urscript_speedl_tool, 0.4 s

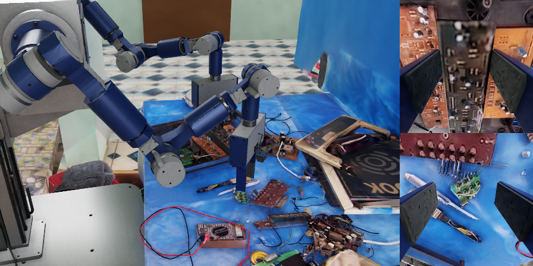R 130 638 900, 1 100 0, -42 0 -91, 61. L 56 658 1261, 1 100 1, 90 -1 44, 48. Camera 704, 0 48 88, 100 -1 0

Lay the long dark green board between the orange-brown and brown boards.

speedl(in_tool([-0.003, -0.003, 0.097, 0.01, 0.00, 0.24]), a=5) # right
rq_move(76) # right
speedl(in_tool([0.001, -0.002, 0.025, 0.00, 0.00, 0.00]), a=5) # left
rq_move(165) # left
